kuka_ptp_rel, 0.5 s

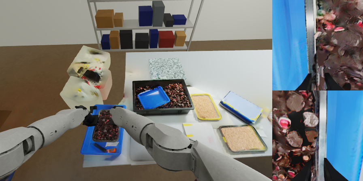R joints -50 17 90 14 -118 -32 -36, 615 193 29, 17 9 -98, -5 -99 -9, 18. L joints 51 42 -92 -50 97 42 2, 619 355 24, 13 -22 -97, -5 -98 21, 17. Torso joints -156. Base. Camera 158 61 915, 66 1 -75, 0 -100 -1

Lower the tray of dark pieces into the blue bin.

R: PTP_REL {A1 -0.12, A2 -0.43, A3 0.02, A4 1.42, A5 0.12, A6 0.24, A7 -1.18}
R: GRIP(22.9)
L: PTP_REL {A1 0.02, A2 0.10, A3 0.00, A4 -0.05, A5 -0.15, A6 0.01, A7 -0.26}
L: GRIP(21.5)
